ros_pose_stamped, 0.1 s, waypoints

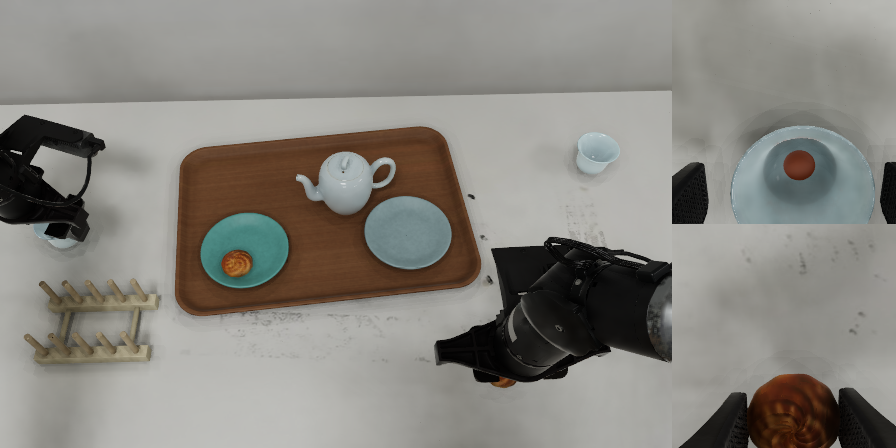R 239 -174 56, 13 1 -99, 3 -100 -1, 39. L 445 365 42, 19 -8 -98, -35 -94 0, 75. Camera 11 -3 672, 56 1 -83, -1 -100 -2
right_pose: {position: {x: 0.2394, y: -0.1739, z: 0.0559}, orientation: {x: -0.998, y: -0.017, z: -0.067, w: 0.006}}
right_gripper: {position: 0.0389}
left_pose: {position: {x: 0.4450, y: 0.3653, z: 0.0421}, orientation: {x: 0.979, y: -0.177, z: 0.101, w: 0.020}}
left_gripper: {position: 0.0754}

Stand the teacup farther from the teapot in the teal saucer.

right_pose: {position: {x: 0.2595, y: -0.1642, z: 0.0559}, orientation: {x: -0.997, y: -0.015, z: -0.070, w: -0.001}}
right_gripper: {position: 0.0336}
left_pose: {position: {x: 0.4458, y: 0.3617, z: 0.0366}, orientation: {x: 0.978, y: -0.182, z: 0.105, w: 0.018}}
left_gripper: {position: 0.0765}
